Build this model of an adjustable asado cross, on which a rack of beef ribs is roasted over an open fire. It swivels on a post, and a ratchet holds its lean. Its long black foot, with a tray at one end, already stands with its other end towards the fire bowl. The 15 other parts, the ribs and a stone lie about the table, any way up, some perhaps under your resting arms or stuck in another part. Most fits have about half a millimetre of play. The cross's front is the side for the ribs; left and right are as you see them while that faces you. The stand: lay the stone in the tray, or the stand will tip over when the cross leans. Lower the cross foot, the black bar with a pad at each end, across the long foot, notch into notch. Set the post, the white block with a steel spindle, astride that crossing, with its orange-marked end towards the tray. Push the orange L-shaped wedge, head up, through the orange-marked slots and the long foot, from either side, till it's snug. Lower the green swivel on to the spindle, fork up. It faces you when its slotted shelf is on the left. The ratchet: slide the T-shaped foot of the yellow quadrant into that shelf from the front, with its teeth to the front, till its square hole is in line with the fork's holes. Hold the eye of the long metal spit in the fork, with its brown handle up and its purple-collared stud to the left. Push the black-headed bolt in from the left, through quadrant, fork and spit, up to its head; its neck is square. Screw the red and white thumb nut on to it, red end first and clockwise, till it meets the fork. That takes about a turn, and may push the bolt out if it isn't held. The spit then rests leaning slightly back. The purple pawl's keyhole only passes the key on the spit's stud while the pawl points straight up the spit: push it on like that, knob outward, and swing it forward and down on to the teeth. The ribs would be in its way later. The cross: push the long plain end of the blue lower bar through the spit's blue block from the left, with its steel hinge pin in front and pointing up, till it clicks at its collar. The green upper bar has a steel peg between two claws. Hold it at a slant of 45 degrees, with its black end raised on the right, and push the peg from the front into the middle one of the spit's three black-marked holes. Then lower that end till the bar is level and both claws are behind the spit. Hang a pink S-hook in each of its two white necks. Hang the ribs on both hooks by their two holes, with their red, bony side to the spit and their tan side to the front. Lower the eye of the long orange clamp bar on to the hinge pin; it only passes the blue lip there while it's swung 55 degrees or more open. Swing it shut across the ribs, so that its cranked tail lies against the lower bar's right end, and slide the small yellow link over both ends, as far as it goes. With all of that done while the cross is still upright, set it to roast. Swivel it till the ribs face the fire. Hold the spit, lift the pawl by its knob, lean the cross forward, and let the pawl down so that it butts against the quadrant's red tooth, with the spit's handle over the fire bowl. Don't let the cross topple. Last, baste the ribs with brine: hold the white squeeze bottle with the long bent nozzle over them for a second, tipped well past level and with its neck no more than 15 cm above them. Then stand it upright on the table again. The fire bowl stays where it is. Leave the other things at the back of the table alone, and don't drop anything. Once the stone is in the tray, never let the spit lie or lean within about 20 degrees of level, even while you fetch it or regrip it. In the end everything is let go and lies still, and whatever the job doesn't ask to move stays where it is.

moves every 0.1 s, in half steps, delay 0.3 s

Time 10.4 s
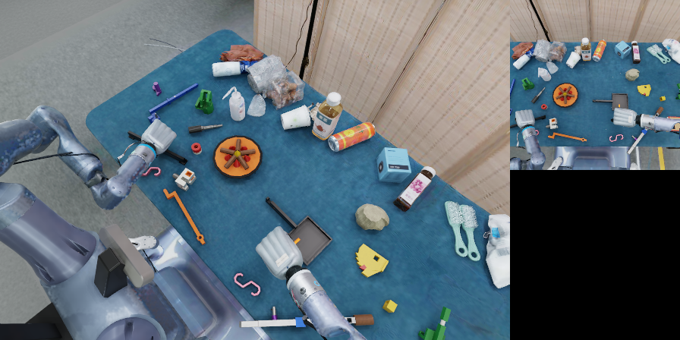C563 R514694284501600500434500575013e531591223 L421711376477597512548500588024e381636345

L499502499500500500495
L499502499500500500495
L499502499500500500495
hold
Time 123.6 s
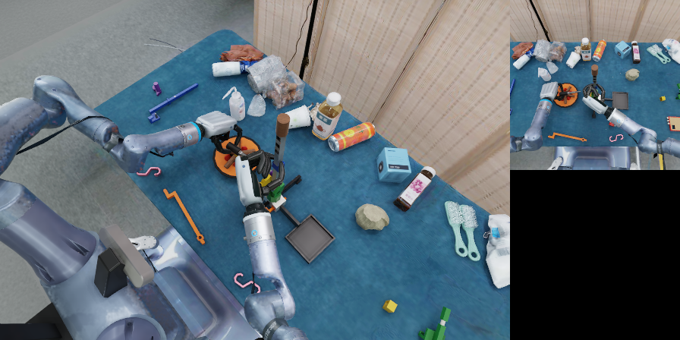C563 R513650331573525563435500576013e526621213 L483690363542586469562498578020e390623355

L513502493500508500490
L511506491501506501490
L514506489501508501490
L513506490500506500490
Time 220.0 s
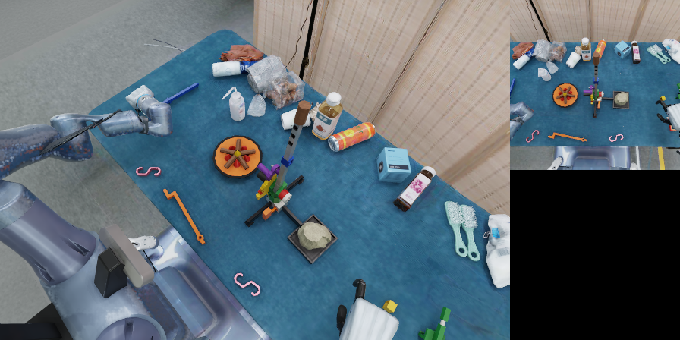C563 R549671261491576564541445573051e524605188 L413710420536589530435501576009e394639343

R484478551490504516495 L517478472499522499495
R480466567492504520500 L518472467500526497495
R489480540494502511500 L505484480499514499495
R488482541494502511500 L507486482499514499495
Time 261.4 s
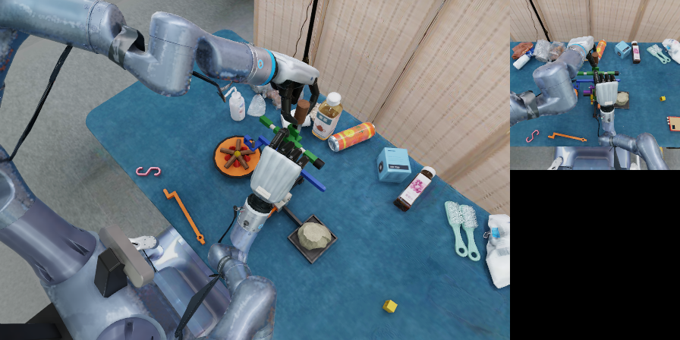C563 R517631334525513596510401510011e500640249 L522620338528585455570515570026e425550327

R494498500499498499513 L475452534503500497506
R494500497500498500528 L461474546503500494509
R493504493500500500523 L450502546503500491509
R493506490500500500513 L444518549504502493507
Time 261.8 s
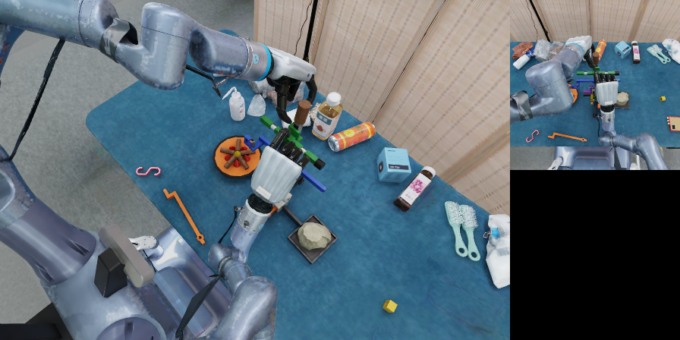C563 R517631334526513596510401511013e500639248 L519617340527585455570515570042e422549328

R491506494499498501505 L468506533506502494505
R490506482496496501507 L468508533504500496508
R488504466494494500507 L458512534504502493508
R490502456494494500506 L443520550506500491506
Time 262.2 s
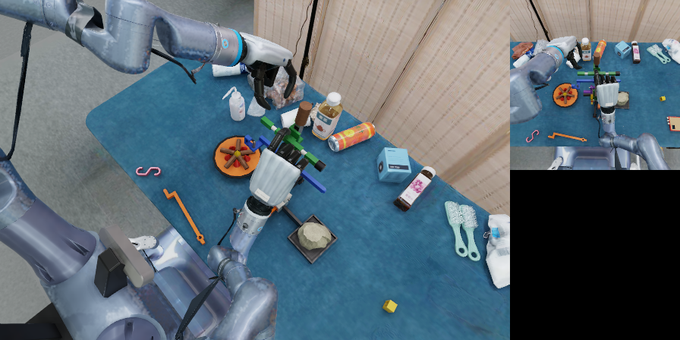C563 R516631333526512596509401510032e501640247 L509618348530585456571511570048e411546333

R493502473 L465510533504502496505
R496510487490492499520e525498463 L466510532506504497506
R494518492484488499519e536492454 L459514533504502493505
R497520489480486500512 L441522546507502493500
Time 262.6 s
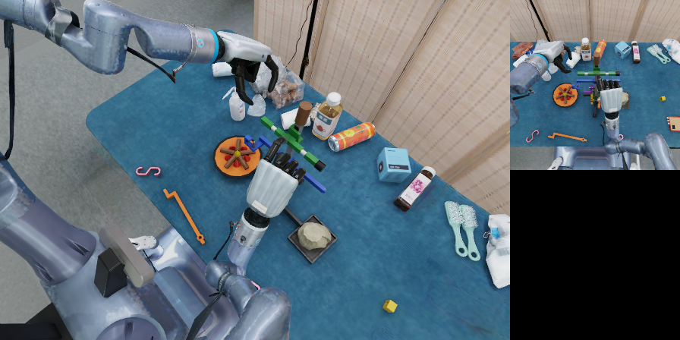C563 R514631327523515596509401513035e506638243 L501621355533584458571507570052e402545336

R496514496486490500505 L462512530506502497500
R496514496486488497519 L462514527508502497500
R491520494482484499519 L456520527506502491500
R496522490479484499512 L440530542508504494500
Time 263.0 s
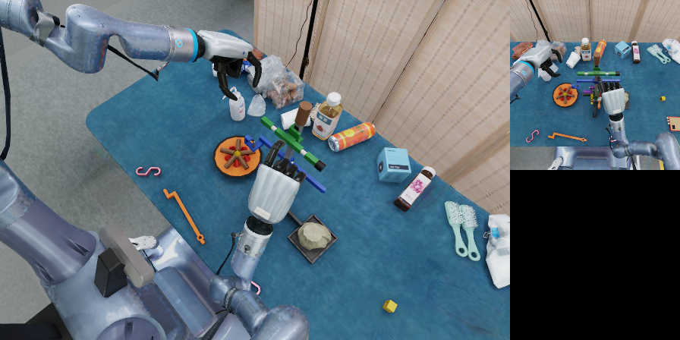C563 R513633324515523596507403522051e512636236 L492625361536584460572503570053e394546338

R497514494487490499505 L464516526507504498500
R497514494487490499519 L462518525508502497500
R490520493482484499519e528470471 L454524525508502491500
R493522490477482497512e531460469 L437536536510502493500
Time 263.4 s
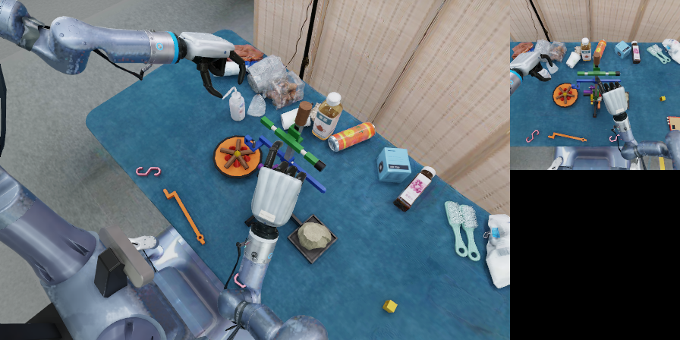C563 R512636323507533594504405532067e518631232 L483629367540583462572497569053e386548341

R496516493484490499505 L462522522507502496500
R497516494487490499511 L462524519507502496500
R493522493482484499511 L455530520508502491500
R493524490477484497507 L438544526510500493500
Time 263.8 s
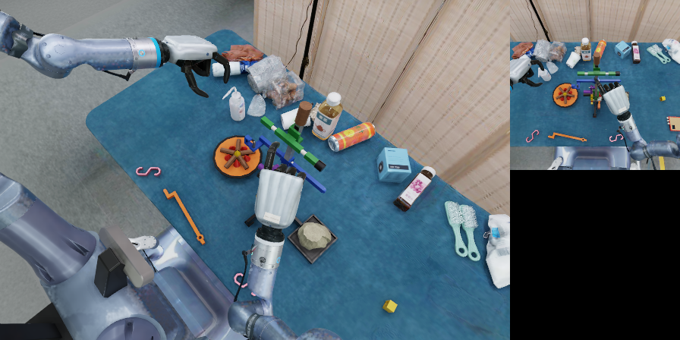C563 R511639322498542591499409542082e523625228 L474634371544583465572491569053e378553344

R494514494486490497500 L463526515507500496500
R494516494487488499500 L463526512507500496500
R491520492482484499500 L456534513510502490500
R493524487479484496500 L439550516510500490500
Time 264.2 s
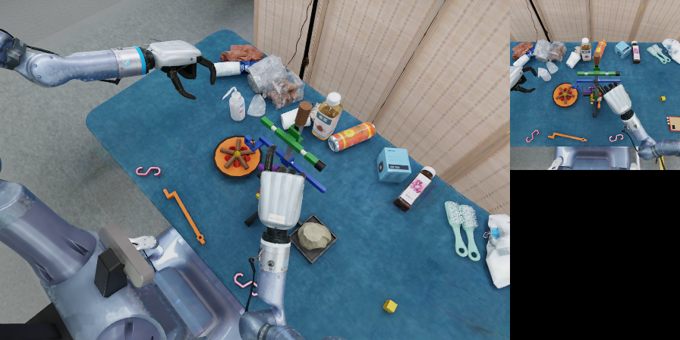C563 R511642321491552585495414551088e527618226 L465640375548582469572484568053e369561347

R494516492486490497500 L463530512507500496500
R494518492486490497500 L465530508508500494500
R490522487482484499500 L456538510513500490500
R491526486479482499500 L439556511510498490500
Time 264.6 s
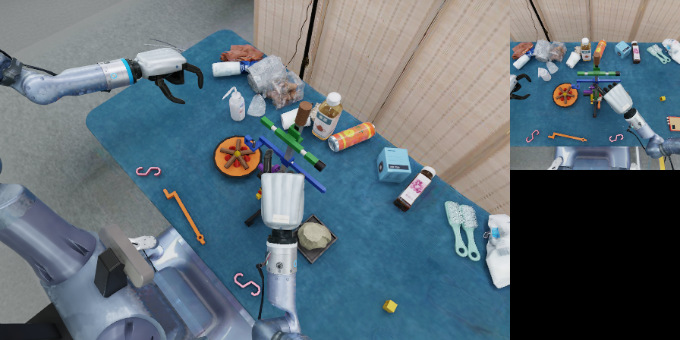C563 R510645319484560578489420559088e529611224 L457647378552581473571476567053e360571348

R494518492486490497500 L465532505507500496500
R494520489486490497500 L467536502511500494500
R491526483482484499500 L462544502517500491500
R493530482479482496500 L446566498517500491500
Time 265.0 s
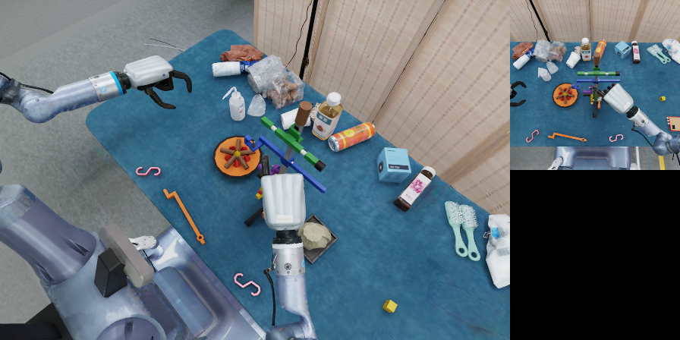C563 R509648317477568570483427566088e530604224 L448654380558579479568468566053e352583346

R497520489487490496500 L470536496511500494500
R496522484486488497500 L480542486516500496500
R493532479479484499500 L480552480524498493500e494588477
R494532480480484495500 L476562476520498494500
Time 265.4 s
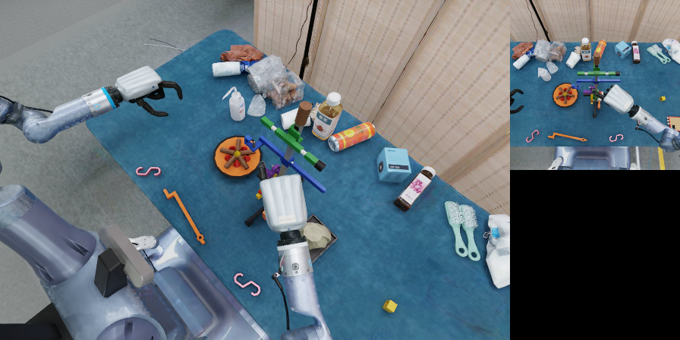C563 R507652315471575560475434571088e531598225 L441662380562577487566458562053e346597343

R494538475477480495500 L490528485510500496500
R491548466473476496500 L500506494
R492554462472476495500
R488556458470474496500
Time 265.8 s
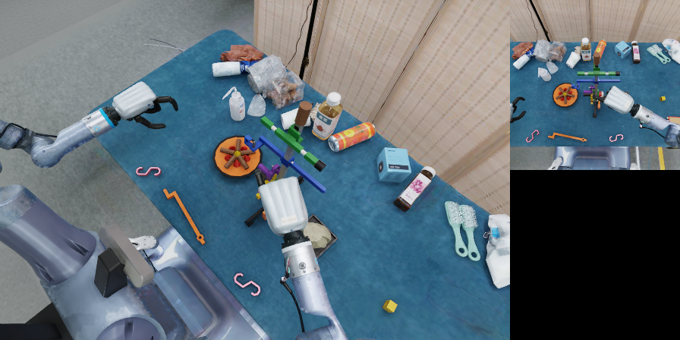C563 R506657311465581547467443575088e531594226 L437671377566575497563447557053e345610339

R491558455469474495500
R490562453472474495500
R493540470483484497500
R491540469483484497500
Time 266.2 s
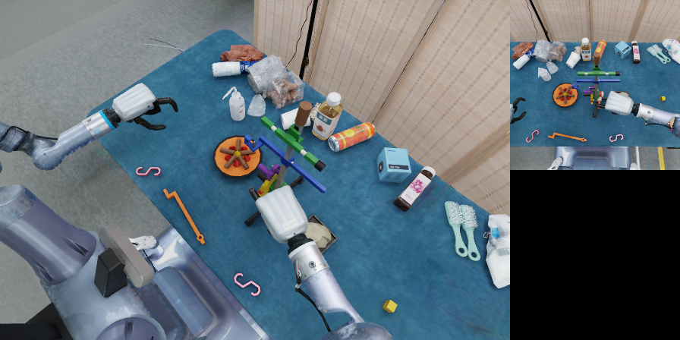C563 R504667304460589523453459578088e530591230 L437672377566575498563446557053e345611339

R490548459477480497500
R490544465480482497500
R490542465482482499500
R488550458479480499500
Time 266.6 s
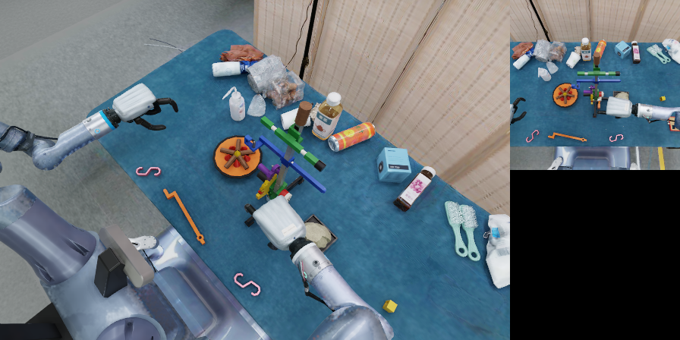C563 R503676297460591504442471576088e529592235 L437672377566575498563447556053e345611339

R491544463483484497500
R490544465482484499500
R490552456476480499500
R490544462482482499500
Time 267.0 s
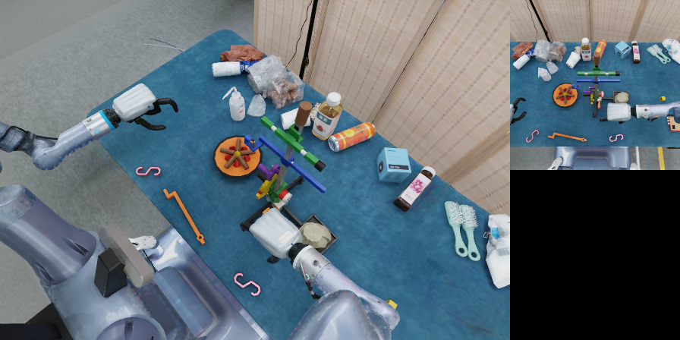C563 R502685289461591486432482571088e527597239 L437672377566575498563447556053e345611339

R488540466484482499500
R490542465482484499500
R488544463482484499500
R493528476490490499500
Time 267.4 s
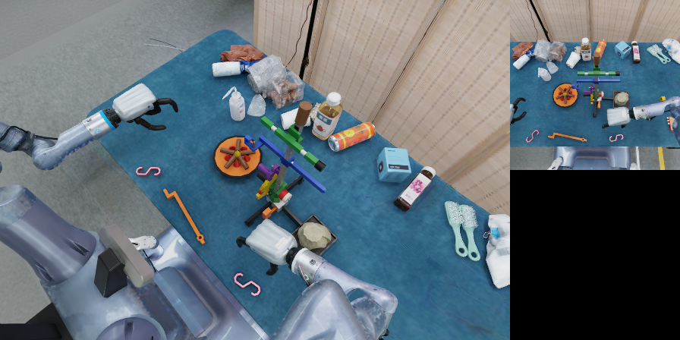C563 R500693283464589470424491565088e525603243 L437672377566575498563447556053e345611339

R493522482494494500500
R493522482494496500500
R493524482
R494520483
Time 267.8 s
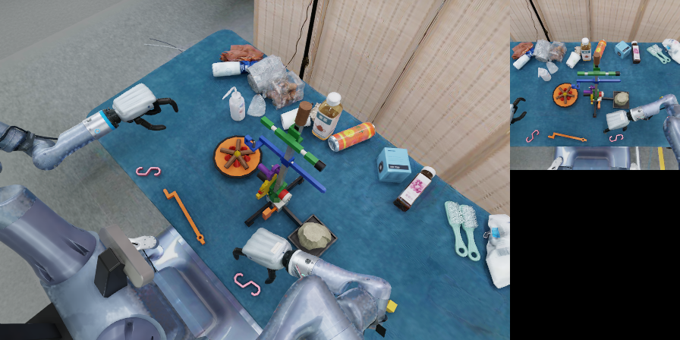C563 R499699278468586459419498558088e523609245 L437672377566575498563447556053e345611339

R494518486497498500500
R496516487
R496516487497498500500
R494516486
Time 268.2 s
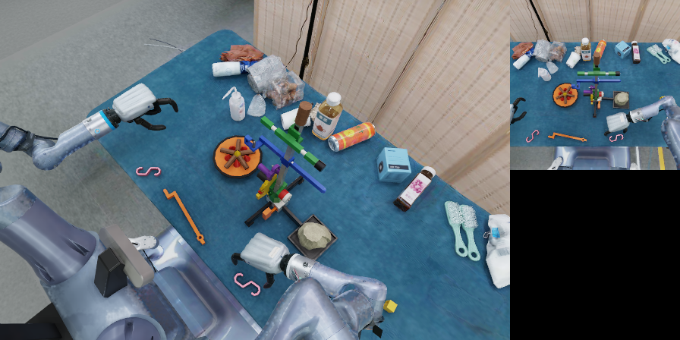C563 R498703275469585457418499557088e522612244 L437672377566575498563447556054e345611339

R494512489497498500500
R497508492
R500504494
R499502496
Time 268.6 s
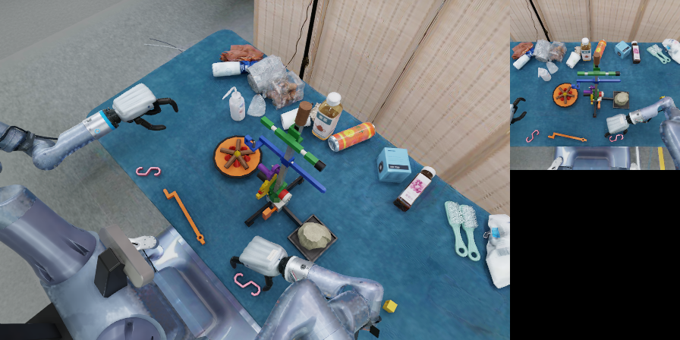C563 R497705274470584456417499556088e521614244 L437672377566575498563447556054e345611339

R499502496
hold
hold
hold
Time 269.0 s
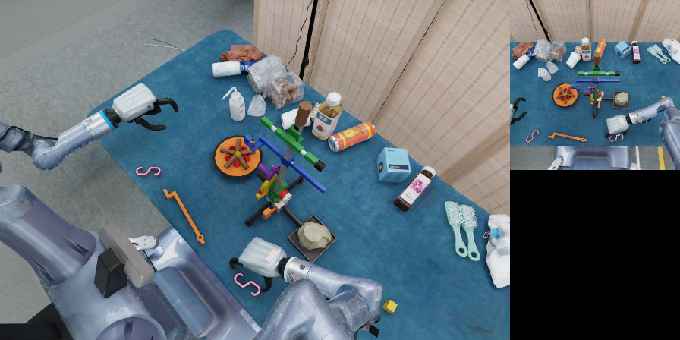C563 R497706273470584455417499555088e521615244 L437672377566575498563447556054e345611339

hold
R500510494
R498516490
R494516489
R494514492
R497514492
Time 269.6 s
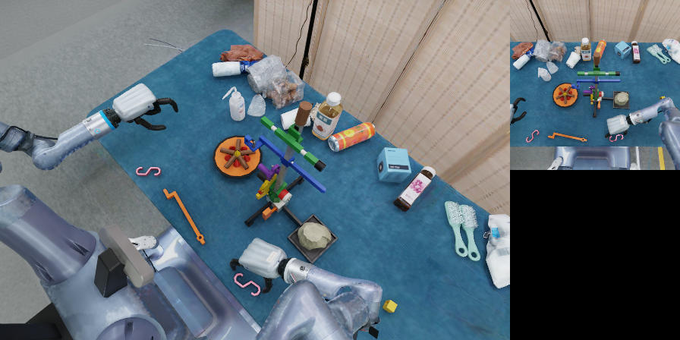C563 R497707272470584455417500555088e521616244 L437672377566575498563447556054e345611339

R497514492497500500500
R496512490
R494508497500500500486
R493502502500500500486
